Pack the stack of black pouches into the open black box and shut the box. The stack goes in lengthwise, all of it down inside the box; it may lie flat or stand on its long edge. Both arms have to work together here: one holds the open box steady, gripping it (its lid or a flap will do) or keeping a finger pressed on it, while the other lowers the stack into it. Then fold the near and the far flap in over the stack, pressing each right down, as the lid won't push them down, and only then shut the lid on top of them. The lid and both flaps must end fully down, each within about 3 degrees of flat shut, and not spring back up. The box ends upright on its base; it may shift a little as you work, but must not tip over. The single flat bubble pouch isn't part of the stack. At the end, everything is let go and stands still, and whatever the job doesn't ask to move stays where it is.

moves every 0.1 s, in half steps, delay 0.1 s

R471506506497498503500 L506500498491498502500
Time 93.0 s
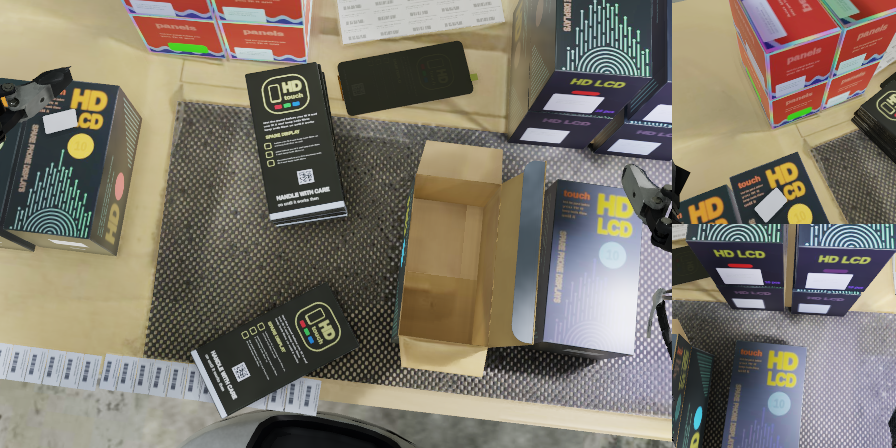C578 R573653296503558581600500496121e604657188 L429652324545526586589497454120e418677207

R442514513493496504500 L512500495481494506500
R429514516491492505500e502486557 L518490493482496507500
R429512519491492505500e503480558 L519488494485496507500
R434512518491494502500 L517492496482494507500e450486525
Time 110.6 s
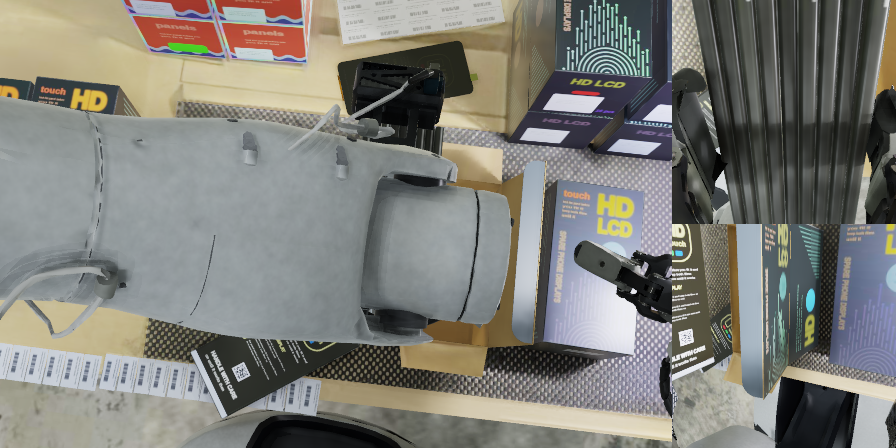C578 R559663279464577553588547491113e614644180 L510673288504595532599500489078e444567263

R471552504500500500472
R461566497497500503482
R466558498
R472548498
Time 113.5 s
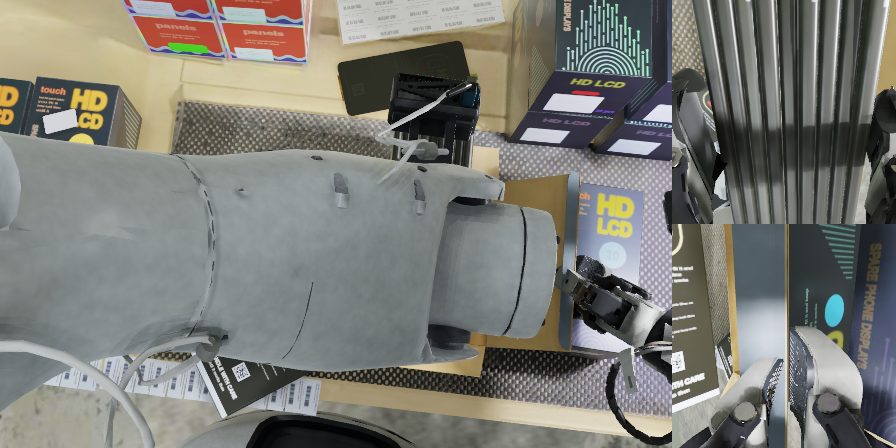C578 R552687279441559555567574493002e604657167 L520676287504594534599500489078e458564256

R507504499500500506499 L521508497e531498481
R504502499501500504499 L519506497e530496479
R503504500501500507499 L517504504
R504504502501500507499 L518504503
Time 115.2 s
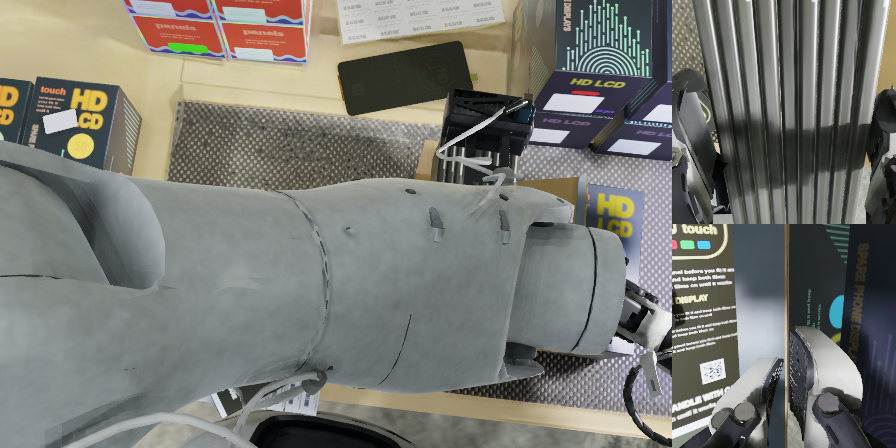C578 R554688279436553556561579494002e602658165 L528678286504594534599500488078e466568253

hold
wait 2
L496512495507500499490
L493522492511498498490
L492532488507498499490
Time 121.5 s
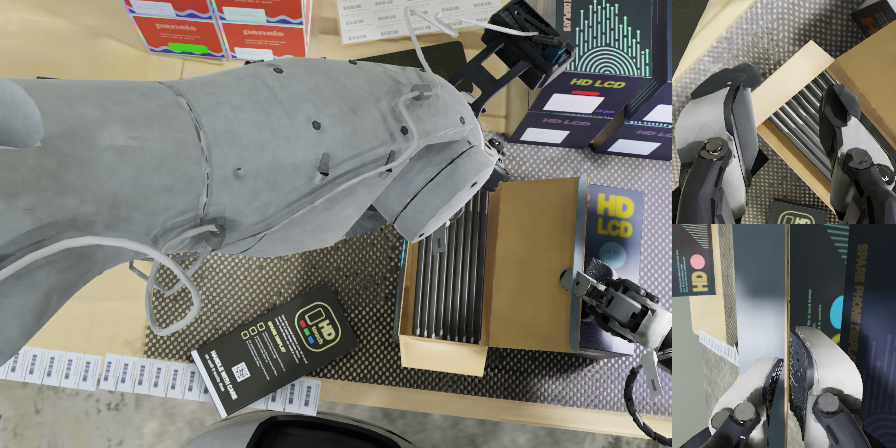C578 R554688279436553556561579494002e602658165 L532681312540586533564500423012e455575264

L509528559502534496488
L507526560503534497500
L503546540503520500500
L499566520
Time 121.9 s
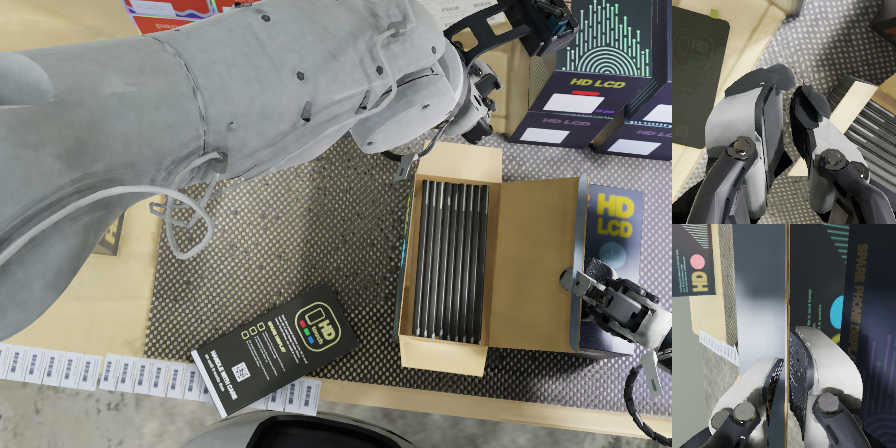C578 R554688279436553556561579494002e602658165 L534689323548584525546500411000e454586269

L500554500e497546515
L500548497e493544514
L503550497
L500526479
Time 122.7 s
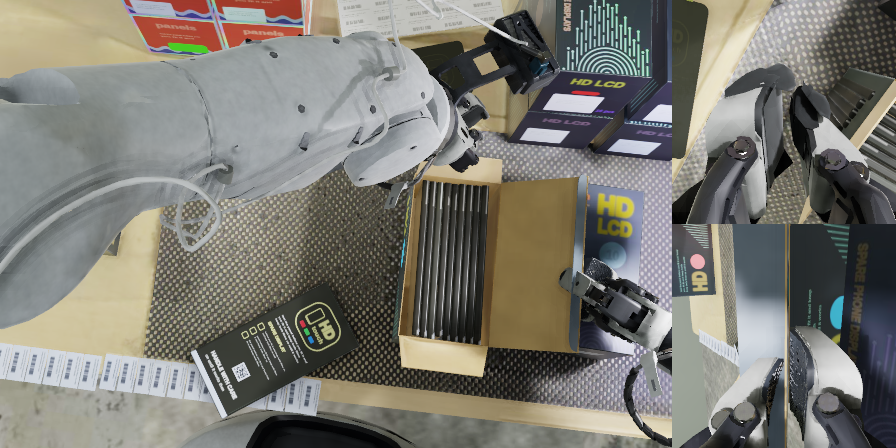C578 R554688279436553556561579494002e602658165 L533695315547585524546500411000e452588270

L497474457e474474501
L496490450
L499500453
L498502470
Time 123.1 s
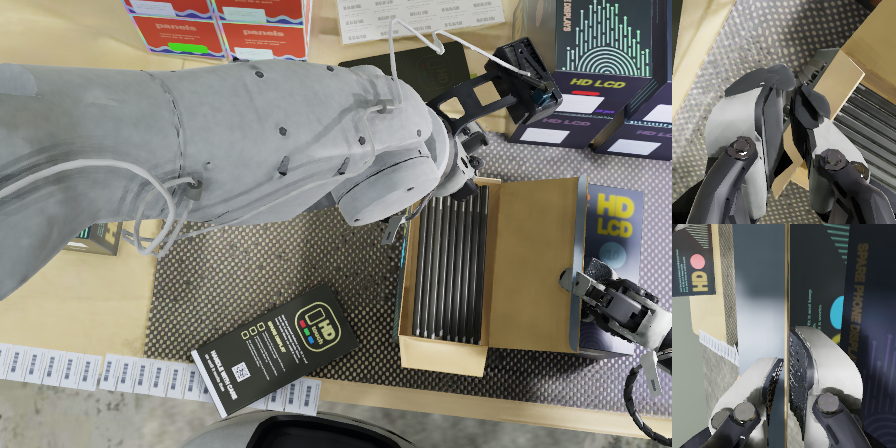C578 R554688279436553556561579494002e602658165 L532693307547585524546500411000e450584270

L500508479
L500512484
L499516477
L499516480
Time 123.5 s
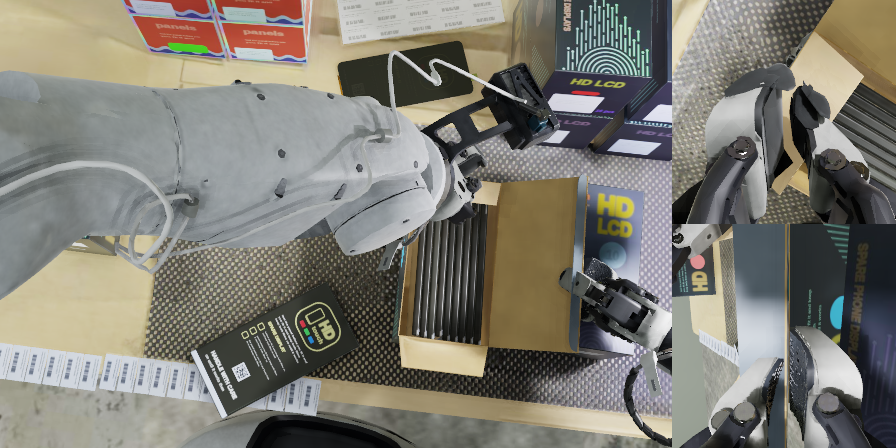C578 R554688279436553556561579494002e602658165 L532696302547585524546500411000e450584270

L498512486
L501512492
L499514493
L499516496
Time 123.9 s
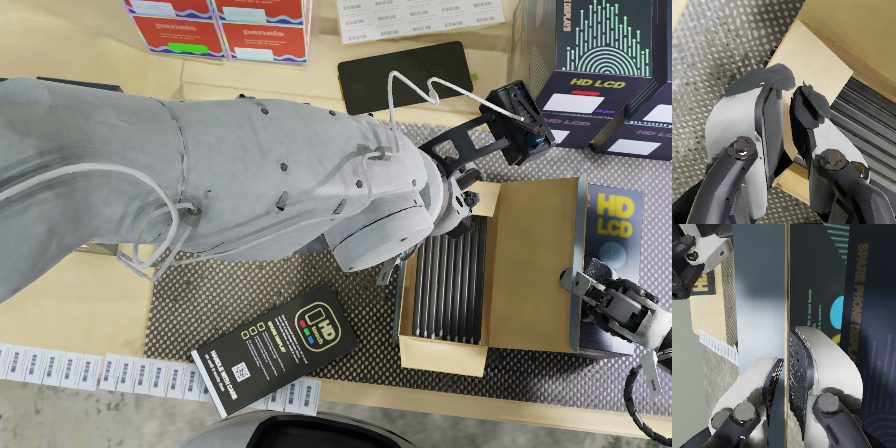C578 R554688279436553556561579494002e602658165 L532698300548585524546500411000e450586270

L499516496
L500512497e497514505
L500506500e494510505
L500504500
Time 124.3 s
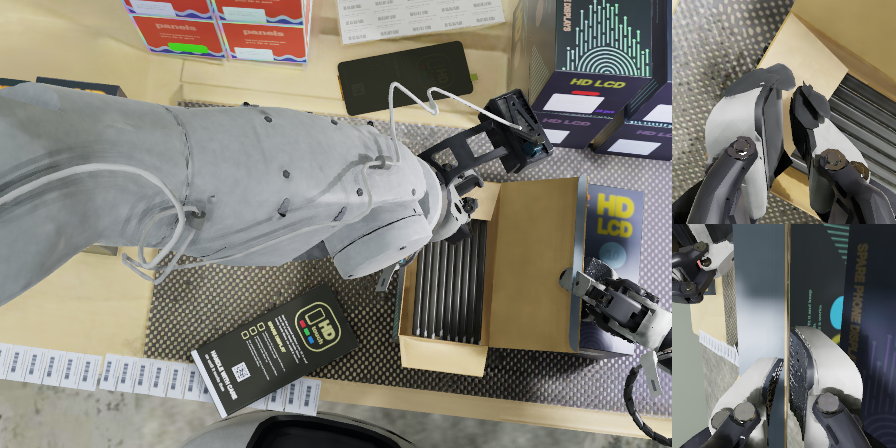C578 R554688279436553556561579494002e602658165 L532699300548584524545500411000e450587271

L499504498
L499504498
L499504498
L499504498
L497504500
L497504500
L499504498
L499504498
L499504498
L497504500
L497504500
L496468480
L493434461
L499422440500504497500
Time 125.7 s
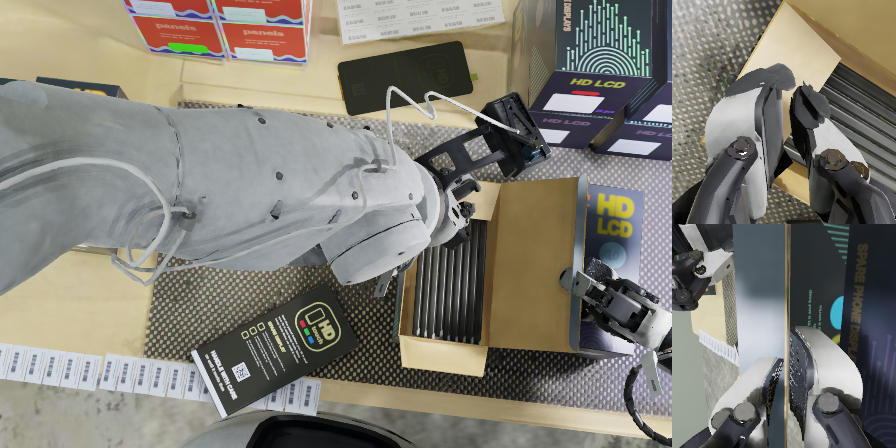C578 R554688279436553556561579494002e602658165 L531694296547585524546500411000e447584270

L498436430502508496500e464456489
L496466422502512499500e470478497
L497486423500512497500
L498496433500510497500
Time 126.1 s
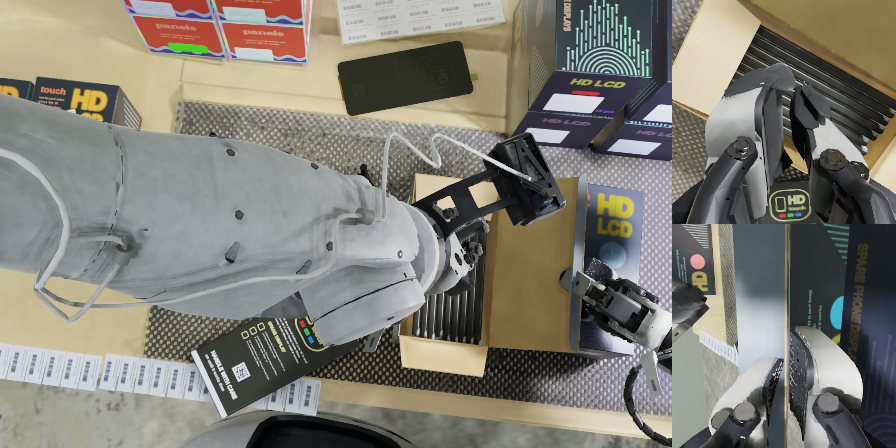C578 R554688279436553556561579494002e602658165 L530687281550584521540500408000e443577269

L496496435500510497500
L498496430502512499500
L496498435502512499500
L498498433502512499500e495508504
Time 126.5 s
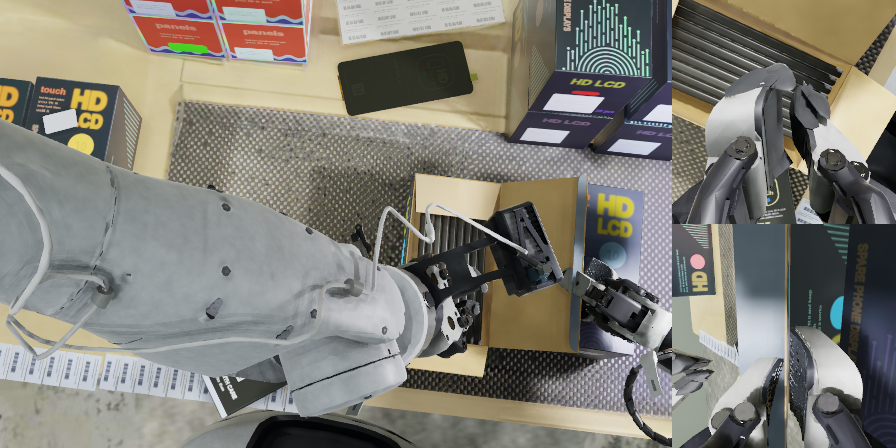C578 R554688279436553556561579494002e602658165 L529686268552583518533499406000e442576269

L497498429500512497500e495512507
L498500430499512496500
L496500432500512497500
L495500427502512499500
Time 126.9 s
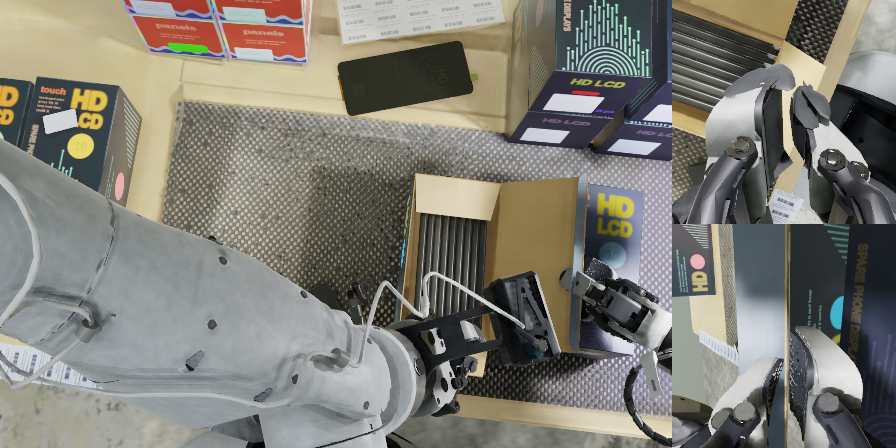C578 R554688279436553556561579494002e602658165 L528686254556582515525500403000e443578269

L497500429499512498500
L499530459499506498500e513538512
L500560484e519560518
L496566493
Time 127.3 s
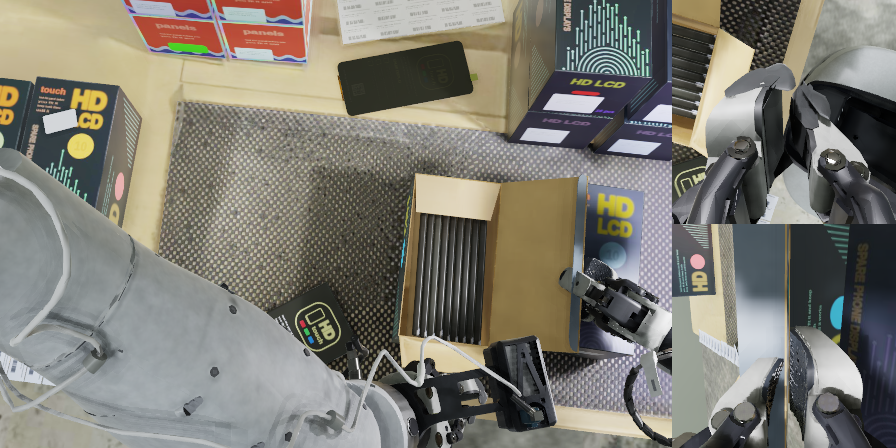C578 R554688279436553556561579494002e602658165 L528693247557581512521500402000e447584271

L497566500
L499570508
L500550506
L499508514
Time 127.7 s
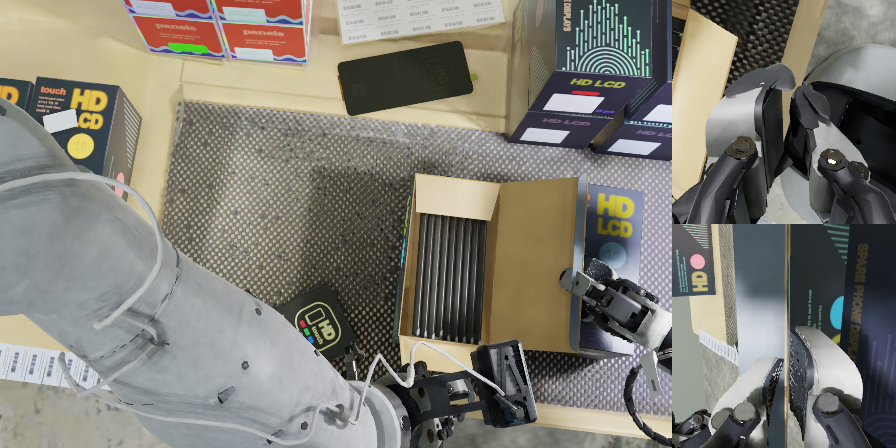C578 R554688279436553556561579494002e602658165 L528703247556582512521499402000e449590272

L504478526
L504464539e472472501
L506458537e469472501
L507460539
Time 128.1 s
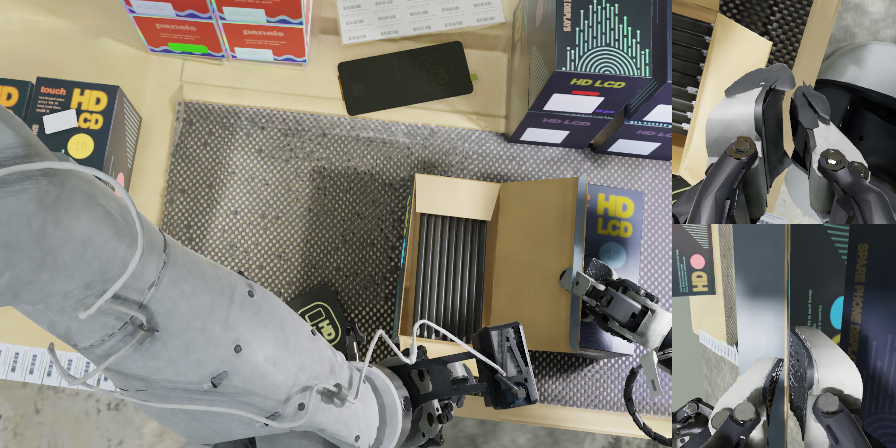C578 R554688279436553556561579494002e602658165 L528697253556582511521499402000e446587272

L507462539
L508470546
L508478549
L508496552
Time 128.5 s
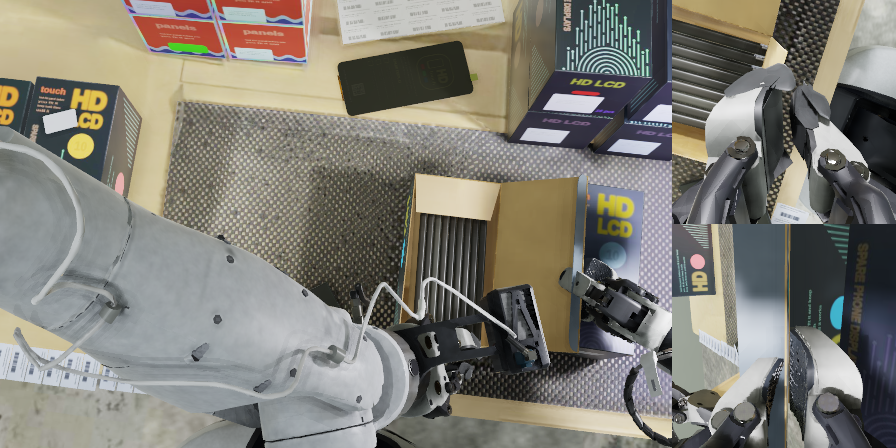C578 R554688279436553556561579494002e602658165 L530692259557582511521499402000e442584272

L505508549
L502510536e491514505
L500514524e492518507
L502518517
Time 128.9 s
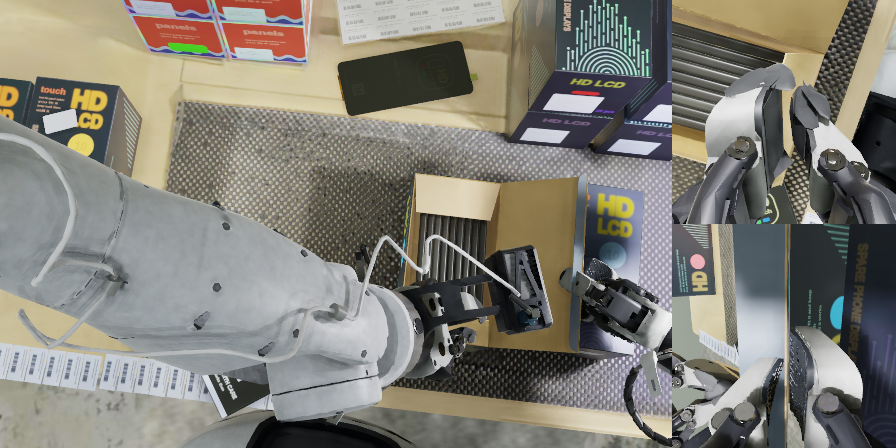C578 R554688279436553556561579494002e602658165 L530694267557581512521500402000e441585272

L502518514
L501516510
L501514507
L501516507
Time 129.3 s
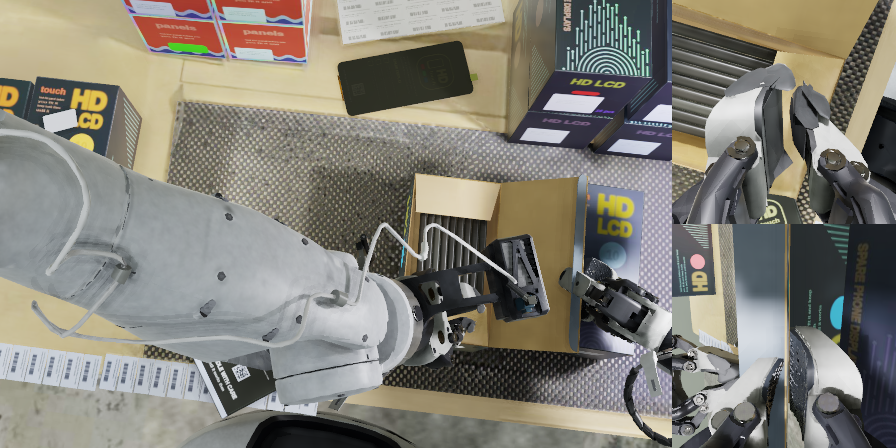C578 R554688279436553556561579494002e602658165 L530697269557581512521500402000e441587273

L501516504
L501516504
L500510503
hold
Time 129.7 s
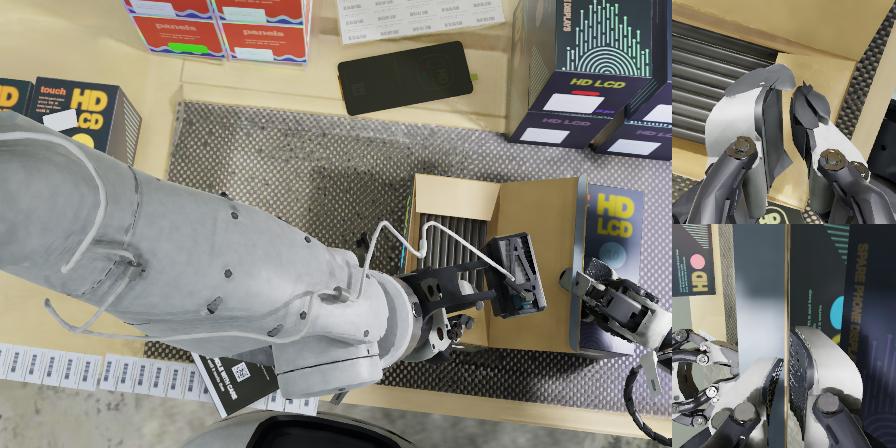C578 R554688279436553556561579494002e602658165 L531699270557581512521500402000e442589273

hold
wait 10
R498498501500500500540 L494474502
R497498500500500500540 L491444505500498503500
R497496500500500500540 L494428508502496499500
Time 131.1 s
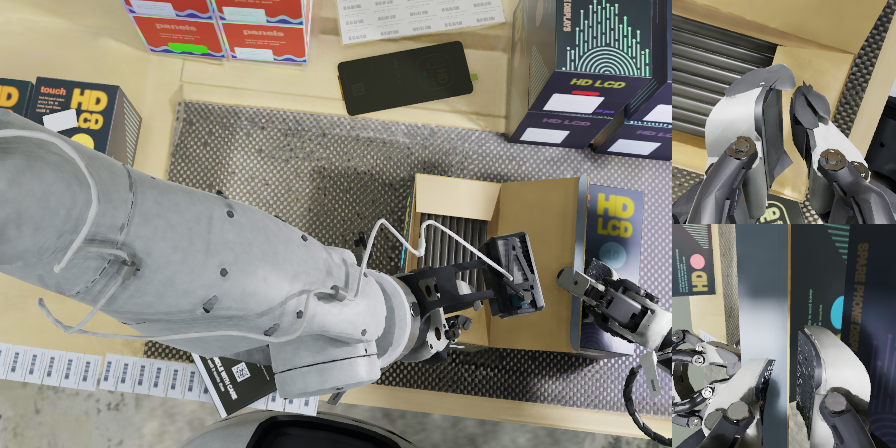C578 R553688279436553556561579494037e602658165 L529693270556582512522499403000e438586273

R496492501500500500529 L479440518503482497500e454472495
R494490502500500500517 L460456527500468500500
R483478517494490508508 L451462529499464498500
R471468531488480516500 L450460530502466499500
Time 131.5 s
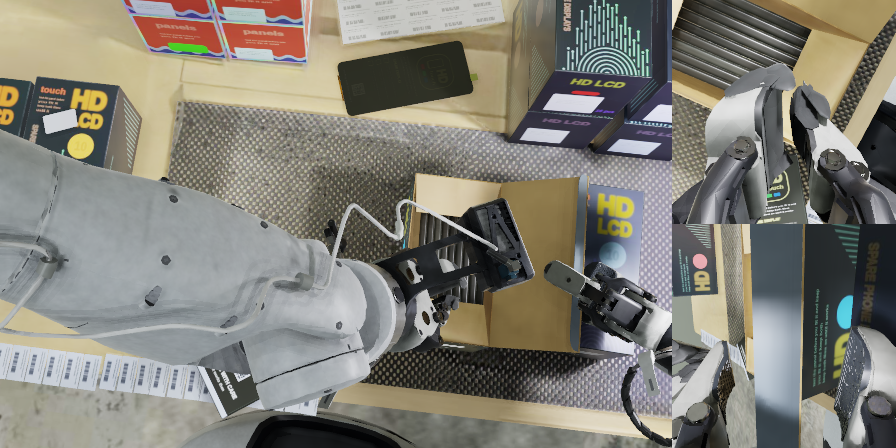C578 R551686279433553552559581493059e602659169 L522685274553582523540500408000e430581272

R468460536491484514500 L448462529500466500500
R462458530494488508500 L450460530502464499500
R450462519498494504500 L450460530502464499500e447500493
R447466515 L450462530502464499500e448500492
